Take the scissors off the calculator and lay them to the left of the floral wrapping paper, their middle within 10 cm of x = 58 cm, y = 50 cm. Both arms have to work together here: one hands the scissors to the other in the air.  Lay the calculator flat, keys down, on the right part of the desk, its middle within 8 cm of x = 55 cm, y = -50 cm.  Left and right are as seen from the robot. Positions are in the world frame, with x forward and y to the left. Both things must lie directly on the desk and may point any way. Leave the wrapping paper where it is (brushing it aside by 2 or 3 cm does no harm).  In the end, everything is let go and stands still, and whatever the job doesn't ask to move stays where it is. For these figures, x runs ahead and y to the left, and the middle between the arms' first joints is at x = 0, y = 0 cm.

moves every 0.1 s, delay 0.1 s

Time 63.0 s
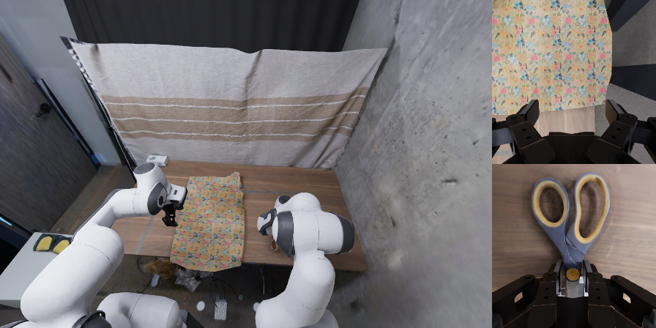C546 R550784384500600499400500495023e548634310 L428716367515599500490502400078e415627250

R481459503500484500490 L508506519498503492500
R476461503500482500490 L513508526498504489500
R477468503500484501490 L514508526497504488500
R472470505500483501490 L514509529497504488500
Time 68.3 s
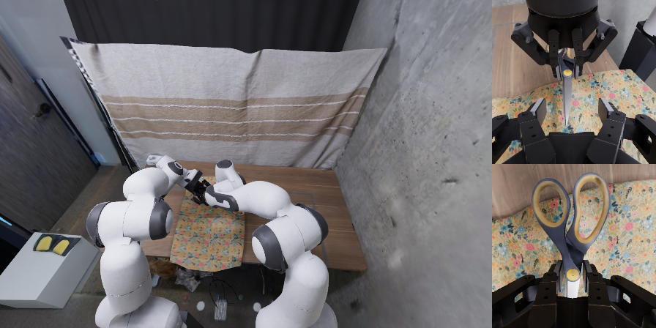C546 R479748403500600499475499403023e532634309 L459739406573564474467500406062e422637320

R501500498
R501500498
R501501498
R501501498
R501501498
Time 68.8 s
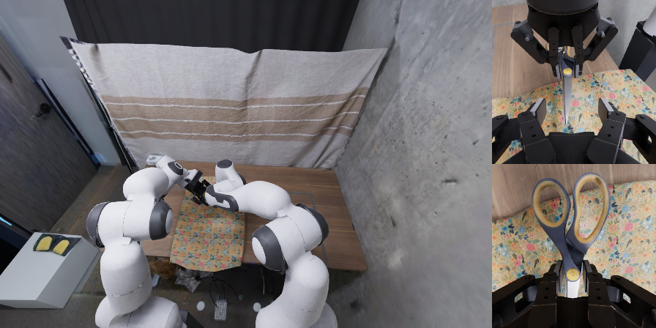C546 R480748402500600499475499403023e532634308 L459739406573564474467500406062e422637320

hold
hold
hold
hold
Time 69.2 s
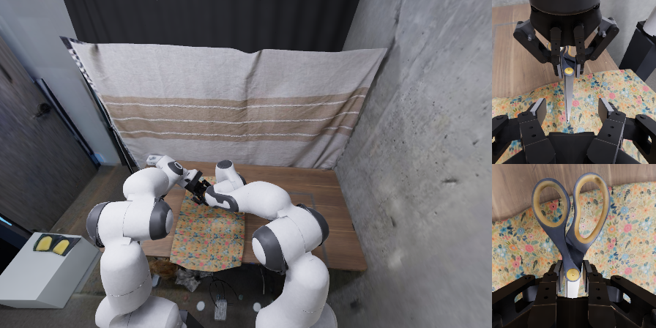C546 R480748402501600498475499403023e532634308 L459739406573564474467500405062e422637320

hold
L505502499
L510505498
L518510496
L524514495
L525517494
L523518495
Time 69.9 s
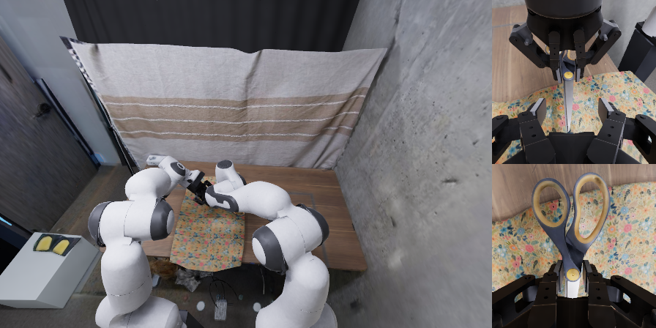C546 R480748402501600499475499403023e532634308 L464741405572563473465499406062e423637320

L518517495
L514515496501497501500
L511513497501497501500
L510512497501497500500
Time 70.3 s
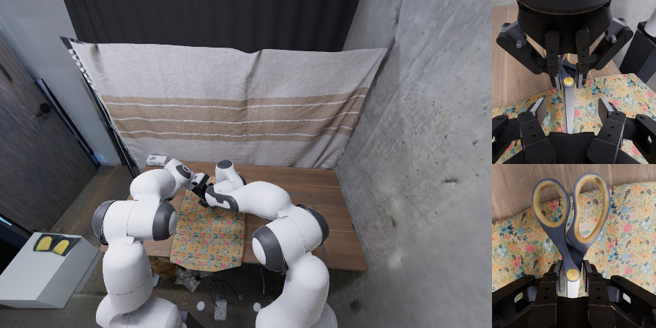C546 R480748402501600499475499403023e532634308 L468744404572563473466499406062e425637320

L508510498
L508511498
L509511498
L508510498
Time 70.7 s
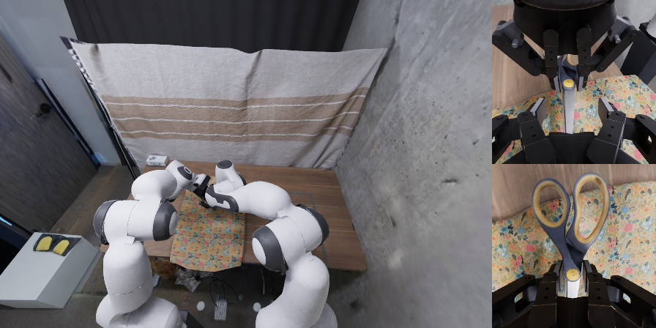C546 R480748402501600499475499403023e532634308 L470745403573563473466498406062e425637320

L507509499
L505508499
L503507500502498501460
L503507499502498501460
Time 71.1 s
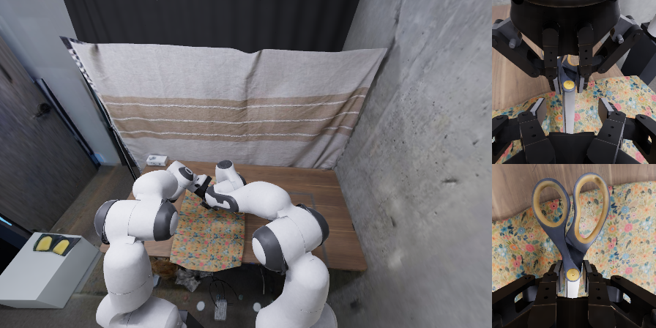C546 R480748402501600499475499403023e532634308 L471746403573563473467498406059e426638321

L503506499502498501460
L503505498501499500460
L502502498501500500460
L500500499501500500470
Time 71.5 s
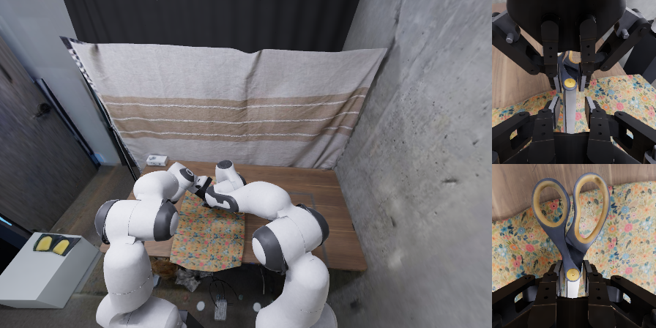C546 R480748402501600499475499403023e532634308 L472748403573564475468499405021e426638321

L499499499500500500479
L499498497500501500484
L499498497500501500484
L499498497500501500484
L499498497
L499498497
L499498497
L499498497
L499498497
L499499497
L499499497
L499499497
L499499497
L499499497
L500499497
L500500497
L500500497
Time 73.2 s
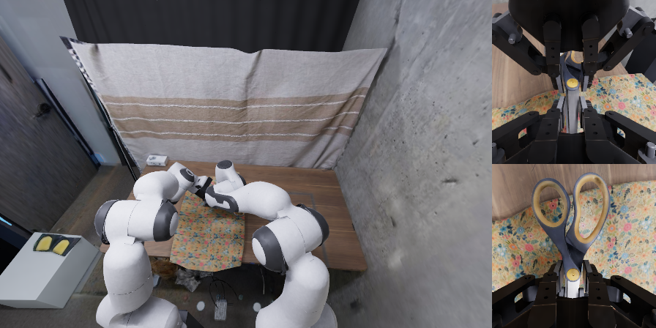C546 R479748402500600499475499403023e532634308 L472748404573564476468500405016e426637320

L500500497
L500500497
L500500497
L500500497
R501500502500499500528 L500500497
R501500502500499500528 L500500498
R501500502500499500528 L500500498
R500500501500499500520
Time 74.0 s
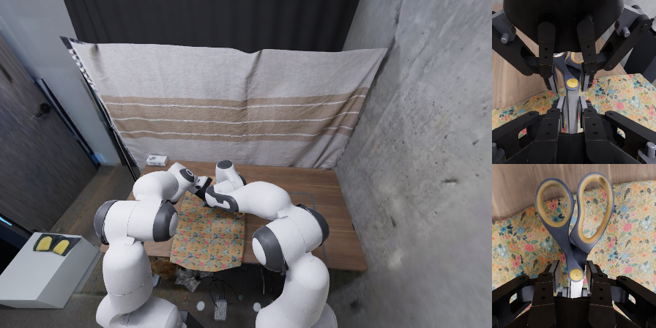C546 R480748402500600499474499403036e532634308 L472747402573564475467500406016e426637320

R499501500500499500511 L500501504
R498501499 L501501506
R498501498 L501500507
R498501498 L501500507
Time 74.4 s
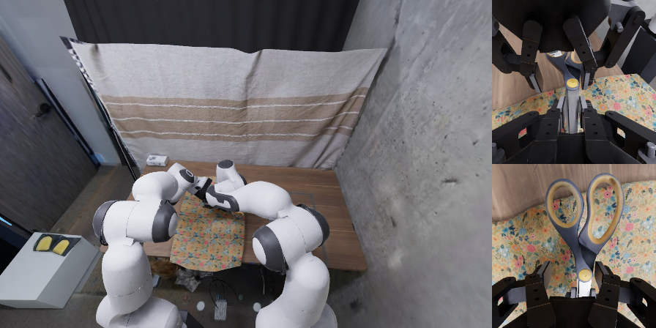C546 R480748402500600499474499403051e533634308 L471747401572564474467500406016e425637319

R498501498 L501500507
R498501498 L501500507
R498501498 L501500507
R499501499 L501501506
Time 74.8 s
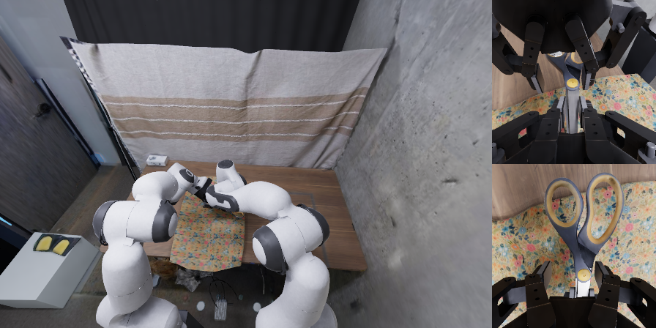C546 R480748402500600499475499403051e533634308 L471747402572564474467500406016e426637319

L501502505
R503494499 L501503504
R506486499 L501502502
R519478498 L491501502499497500490
